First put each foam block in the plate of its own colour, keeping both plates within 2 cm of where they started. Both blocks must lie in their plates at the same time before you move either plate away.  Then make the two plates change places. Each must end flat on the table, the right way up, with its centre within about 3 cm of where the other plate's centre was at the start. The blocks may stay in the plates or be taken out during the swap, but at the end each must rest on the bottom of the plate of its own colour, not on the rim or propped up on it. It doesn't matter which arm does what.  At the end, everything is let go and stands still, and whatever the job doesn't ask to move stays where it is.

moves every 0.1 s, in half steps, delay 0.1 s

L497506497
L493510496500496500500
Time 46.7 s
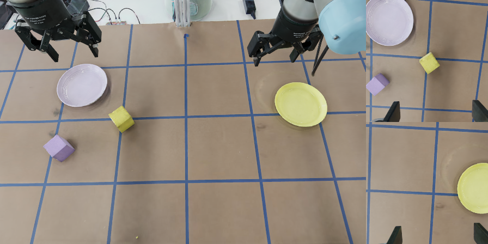C566 R555627347500600506600500508088 L439609340502600501600498508088

L474540484500488500500
L454564473500480500500
L426604456500468500500
L406634442499458501500
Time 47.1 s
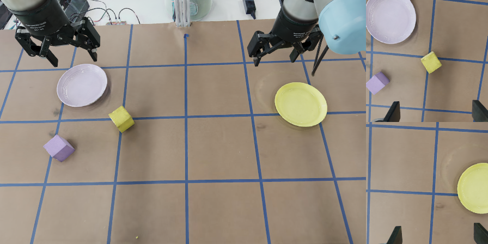C566 R555627347500600506600500508088 L436613339502600501599498512088

L390658433499450501500
L381672427499446501500
L377678423499444501500
L374682420499444501500
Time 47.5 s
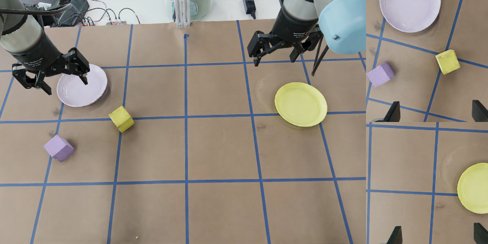C566 R555627347500600506600500508088 L424631332502600500595498530088

L374684420499444501500
L373684419500444503500
L377680420500444503500
L378678422500444503500
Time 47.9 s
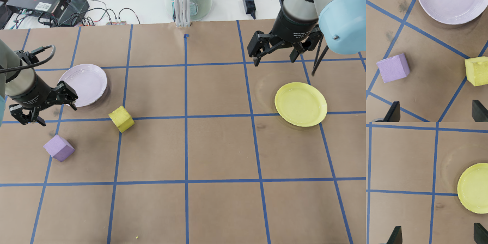C566 R555627347500600506600500508088 L409653323501600500586499552088

L394652431499452501500
L411630442499460501500
L438592457500472500500
L460560472500482500500
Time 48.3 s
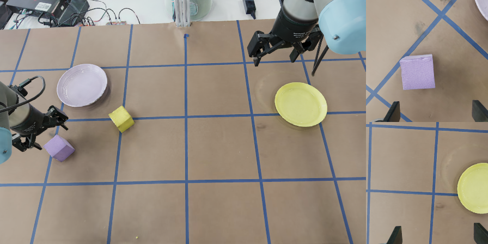C566 R555627347500600506600500508088 L395671315500600500573500568088

L477534483500490500500
L489518492
L494508494
L497504497
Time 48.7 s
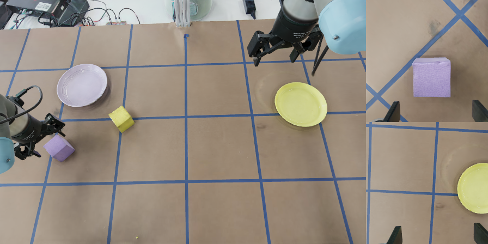C566 R555627347500600506600500508088 L392677312500600500570500572088

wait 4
L497508503
L494518506
L485546513
L476572522
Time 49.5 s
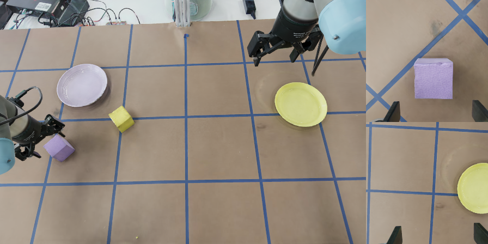C566 R555627347500600506600500508088 L391678312500600500569500572088

L476588522
L479596519
L485584513500502500460
L490568507500502500460
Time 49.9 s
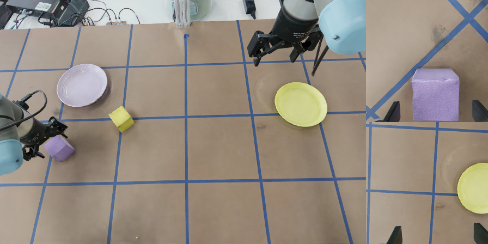C566 R555627347500600506600500508088 L388688314500600500569500572088

L496546504500502500460
L499528501
L500514500500502500460
L500506500500502500460
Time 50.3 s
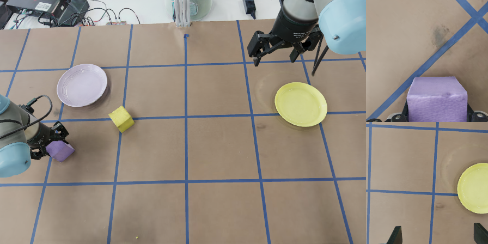C566 R555627347500600506600500508088 L388694315500600500569500572054

L500504500500500500460
L500502500500500500460
L500488500500500500460
L500476500
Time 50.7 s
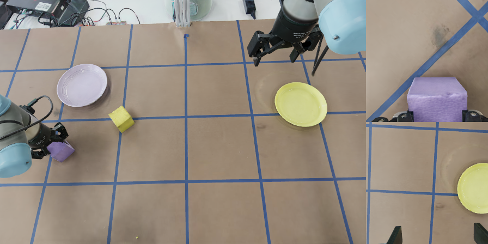C566 R555627347500600506600500508088 L388695315500600500570500572049

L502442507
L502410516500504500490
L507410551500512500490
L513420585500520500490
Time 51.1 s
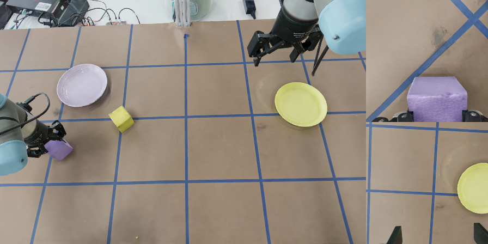C566 R555627347500600506600500508088 L388690316500600500570500571049

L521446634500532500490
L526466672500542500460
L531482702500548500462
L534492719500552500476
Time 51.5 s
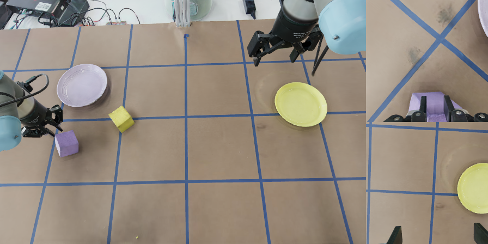C566 R555627347500600506600500508088 L389682329500600500578500563017

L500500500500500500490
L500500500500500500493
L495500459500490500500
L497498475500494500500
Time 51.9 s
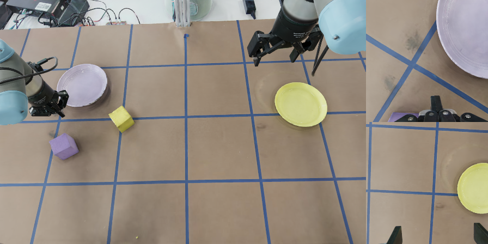C566 R555627347500600506600500508088 L391682341500600499583500555001

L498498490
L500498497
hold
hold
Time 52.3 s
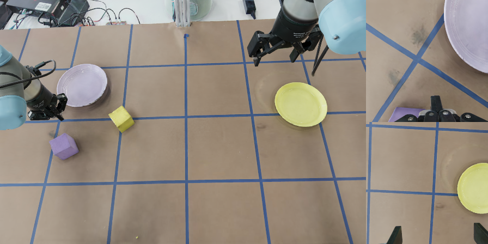C566 R555627347500600506600500508088 L391682339500600499583500557001

hold
L500488500500500500540
L500480500500500500540
L500470500500500500540
L499464501500500500540
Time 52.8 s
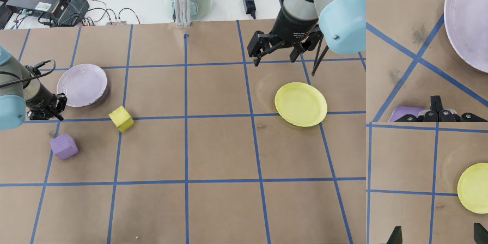C566 R555627347500600506600500508088 L391681339500600499582500557008

L500472500500500500540
L500480500500500500540
L501488482501500501540
L504494465501500501540
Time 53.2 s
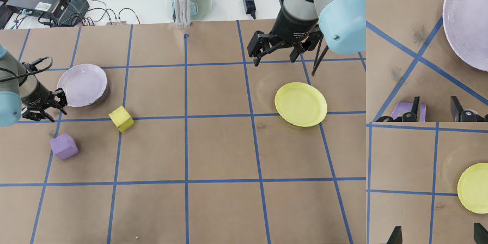C566 R555627347500600506600500508088 L391678339500600499582500557048

L510498421501500501533
L513500382501500501519
L516500360501500501508
L517502350500500500507
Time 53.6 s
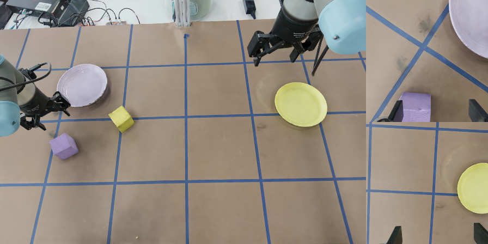C566 R555627347500600506600500508088 L392677331500600500582500557085

L515502378
L511502408
L507502443
L504502467
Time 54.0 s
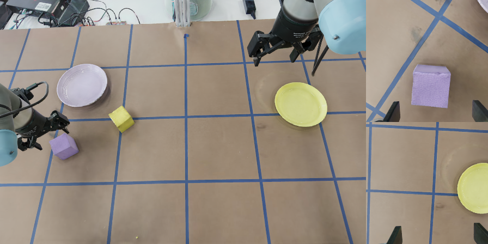C566 R555627347500600506600500508088 L393677315500600500582500557088

L503502483
L500502492
hold
hold
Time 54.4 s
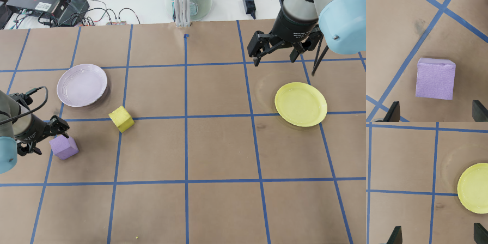C566 R555627347500600506600500508088 L394677313500600500582500557088

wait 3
L499508504501502501500
L497518509501504501500
L492548517501510501500
L489574526500516500500
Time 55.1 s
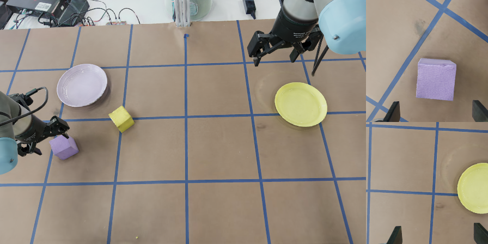C566 R555627347500600506600500508088 L393678313500600500583500556088

L489590526500518500500
L489598523500516500500
L493586516500512500460
L496570510500506500460
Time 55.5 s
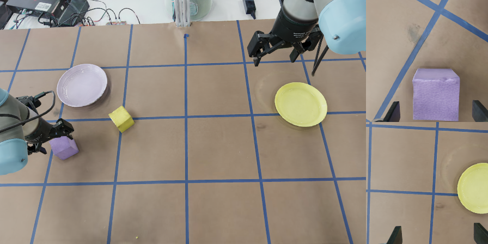C566 R555627347500600506600500508088 L392687316500600500586500551088

L497548506500504500460
L499530501
L499516501500500500460
L500508500500500500460
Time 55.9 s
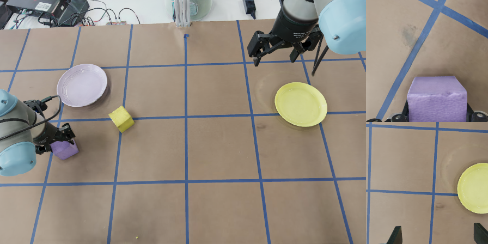C566 R555627347500600506600500508088 L392694317500600501587500549054

L500504500500500500460
L500504500500500500460
L500502500500500500460
hold
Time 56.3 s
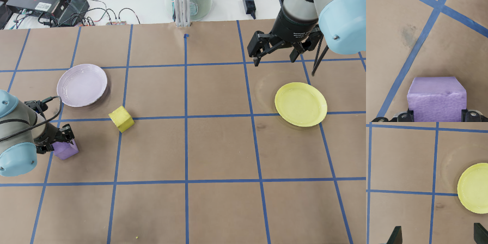C566 R555627347500600506600500508088 L392695317500600501587500549049

L501490499
L501480499
L501446504
L502414513
L504412548500506500490
L507420582500510500490
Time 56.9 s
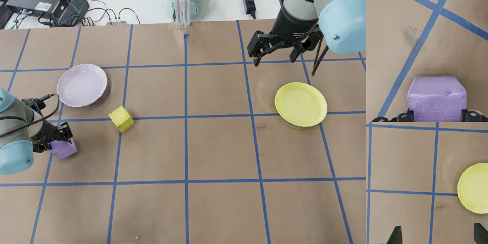C566 R555627347500600506600500508088 L392690317500600500587500549049

L512442631500516500490
L516464671500520500490
L518480701500522500490
L521490720500524500490
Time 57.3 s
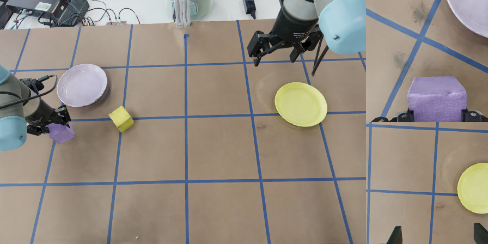C566 R555627347500600506600500508088 L392682331500600501590500544049

L523494727500526500490
L524498732500526500490
L522498713500524500490
L522500696500522500490
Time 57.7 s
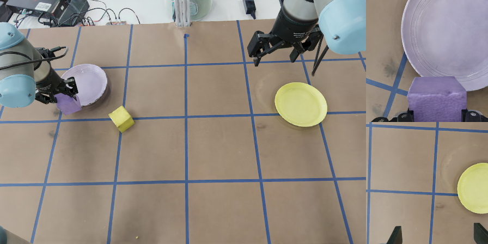C566 R555627347500600506600500508088 L395681357500600501594500534049

L518500648500518500490
L513500607500514500490
L510498565500508500490
L506498537
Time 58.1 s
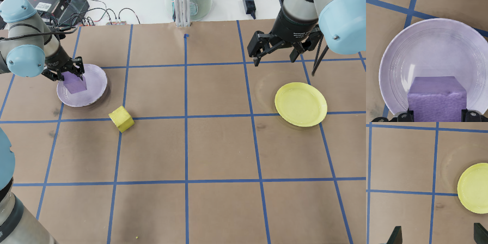C566 R555627347500600506600500508088 L396681377500600501596500527049

L505498518
L504498510
L504498504
L503498503
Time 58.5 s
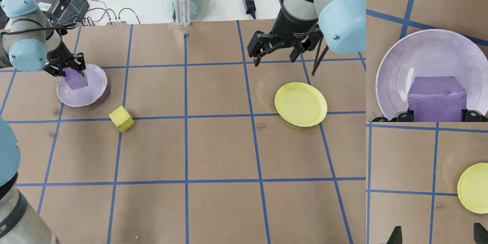C566 R555627347500600506600500508088 L397681380500600501597500526049

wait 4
R494502500 L499508499
R487506499 L499514499
R453520497500494500500 L500536500
R422536494499488499500 L499558501
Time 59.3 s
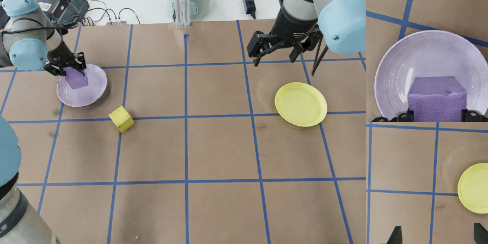C566 R555627347500600506600500508088 L397682380500600501597500526049

R377556490497480500500 L499566501
R341572486497476500500 L499568501
R316584484497472500500 L500554500500500500531
R299592481496470499500 L499538499500500500531
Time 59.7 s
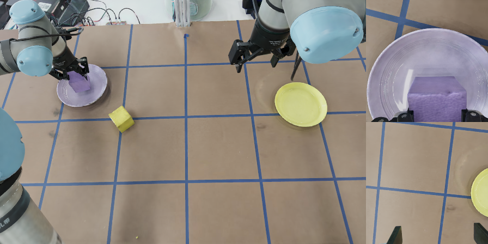C566 R542633346499600505599500515088 L397688381500600501597500526049

R290596481497468497500 L499524499500500500531
R286598480497468497500 L499514499500500500531
R282596482499468499500 L499506499500500500523
R282596482497468500500 L499502499500500500509
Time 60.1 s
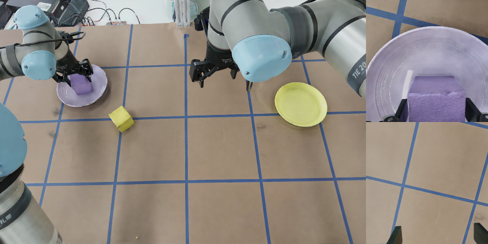C566 R518644344499600504596499528088 L397692381500600501597500526076

R282596482497468500500 L499478499
R282596482496468499500 L500454500
R280596480496468499500 L493428499500500497500
R282598479496466499500 L484404499501500493500
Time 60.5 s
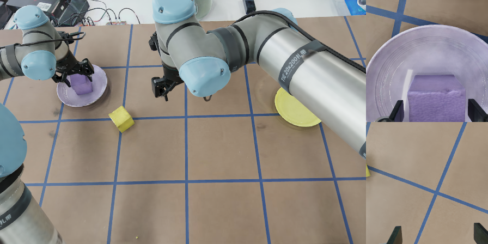C566 R492655342499600502592500540088 L397691380500600500597500526080

R282598479497466497500 L452424490507500476460
R282598479499466499500 L420448482512500459460
R296590481499470499500 L382480470517500439460
R312584482497472500500 L354504462521500423490
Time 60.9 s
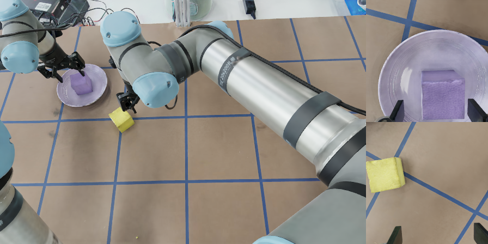C566 R466666340500600501585500552088 L393682379509600502596491525072

R355566486497478500500 L356514462520500425460
R392550488497484500500 L366514466520500430473
R433532491499490499500 L402512475515498450484
R460520495499494499500 L433508483511498466485
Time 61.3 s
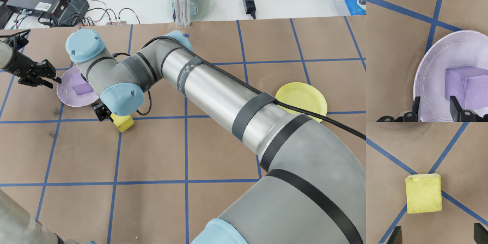C566 R447675338500600500580500560088 L376684375538592509589461523033

R479512496 L460502492507498481500
R490506499 L479500496504500490500
R496504499 L490498499
L494498500
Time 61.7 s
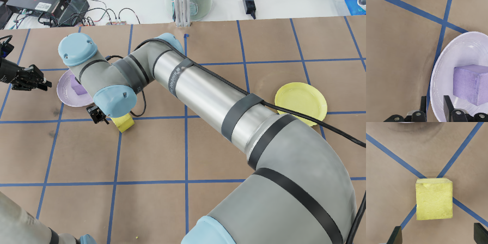C566 R444676338500600500579500562088 L370685373548587512584451522024

L497498500
hold
hold
hold
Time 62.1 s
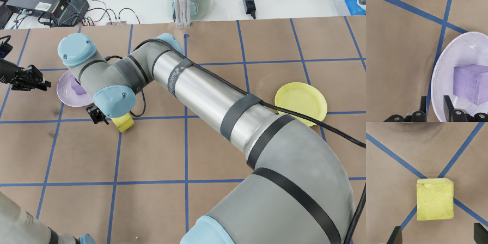C566 R443677337500600500578500562088 L370685373548587513584450522024

hold
R497508503
R496518507
R488548519
R481572529501498501500
R481588529
R482596527
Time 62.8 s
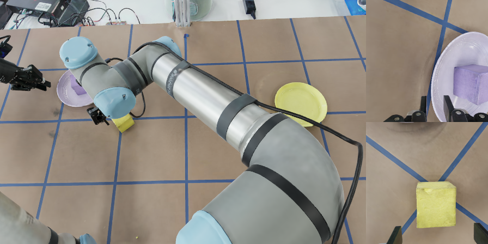C566 R442681339500600500578500562088 L370685373548587513584450522024

R488582519501498501460
R493568513500500500460
R496544507500500500460
R500528503
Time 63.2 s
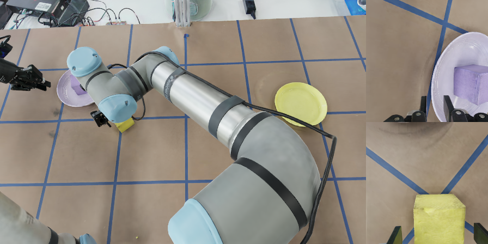C566 R440691341500600500578500563081 L370685373548587513584450522024

R501516501500500500460
R501510501500500500460
R501506501500500500460
R501504501500500500460
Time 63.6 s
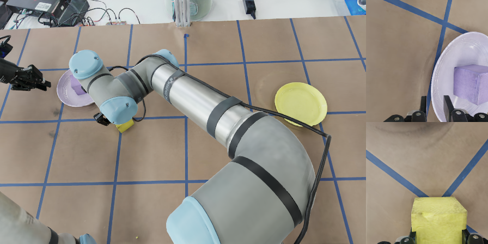C566 R440694342500600500578500563050 L370685373548587513584450522024

R501504501500500500460
hold
R501490499
R501478499
R508444500
R514410500500502500490
R548406505501508501490
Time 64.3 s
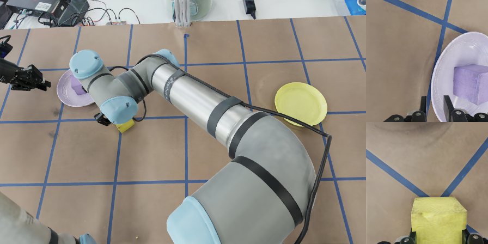C566 R441693341500600500578500563050 L370685373548587513584450522024

R581412508501514501490
R632438510501524501490
R671462512500530500490
R700476515500534500490
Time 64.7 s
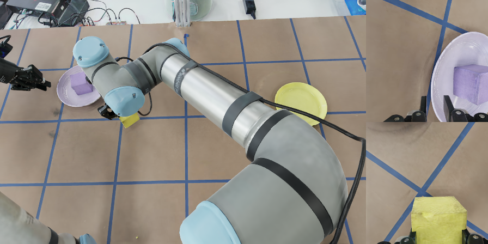C566 R450683342500600500581500559050 L370685373548587513584450522024

R718484516500538500490
R728488514500538500490
R734490514501540501490
R734492514501540501490
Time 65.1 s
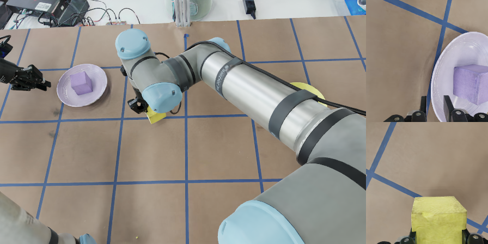C566 R475682345500600499589500546050 L370685373548587513584450522024

R734494514501540501490
R734494514501540501490
R734494514501540501490
R736494514500540500490
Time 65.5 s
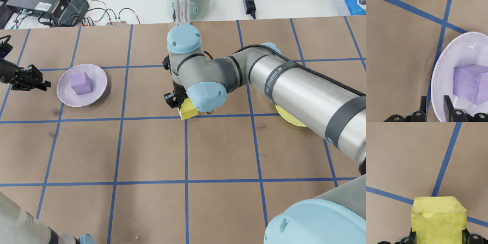C566 R503681347500600500595500531050 L370685373548587513584450522024

R736494514500540500490
R735494515500540500490
R735494515500540500490
R735494515501540501490
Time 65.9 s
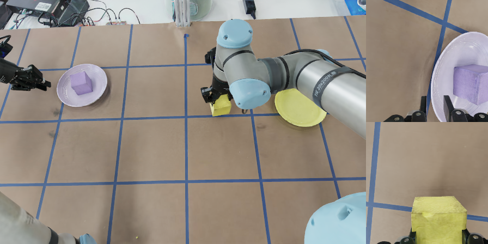C566 R532681349500600499599500515050 L370685373548587513584450522024

R735494515501540501490
R735494515503540500490
R735494515503540500490
R734494514501540499490
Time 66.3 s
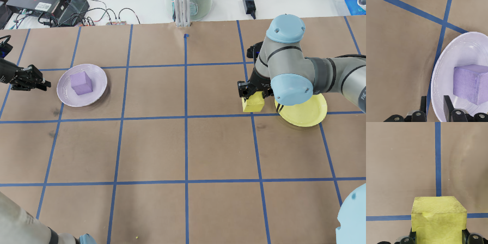C566 R560681351500600500600500498050 L370685373548587513584450522024

R732494515500538500490
R710494513500534500490
R687494511500530500490
R637492510500522500490
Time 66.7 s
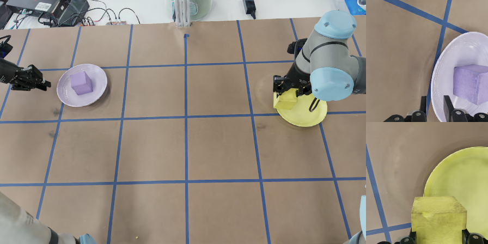C566 R587681352500600500598500482050 L370685373548587513584450522024

R595496505500516500490
R557496505500510500490
R530496504
R514496503
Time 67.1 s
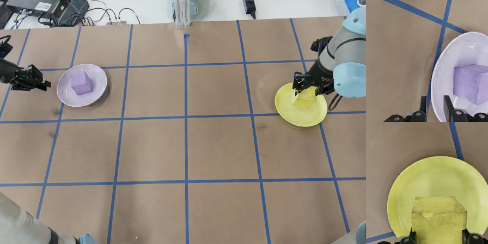C566 R601681353500600499597500475050 L370685373548587513584450522024

R506496503
R503496503
R501496501
hold
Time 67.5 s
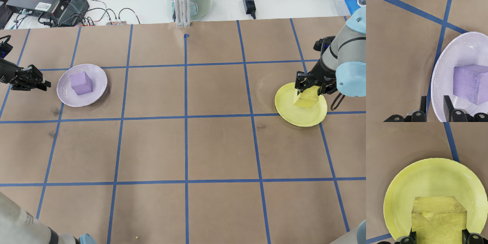C566 R602681353500600500597500474050 L370685373548587513584450522024

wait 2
R499506499
R500512497
R503536494
R504558490
R504568490
R503570491
R503554494500500500531
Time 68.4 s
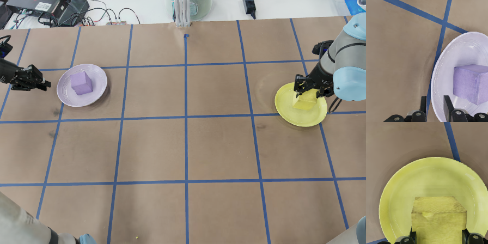C566 R603686353500600500596500474050 L370685373548587513584450522024

R501540496500500500531
R500526497500500500531
R500516497500500500531
R500508497500500500525
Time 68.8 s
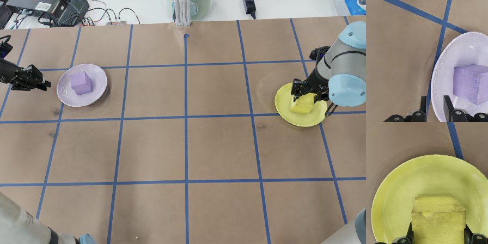C566 R603691352500600500596500473063 L370685373548587513584450522024

R500504497500500500510
R500482497
R499458499
R506434497501498504500
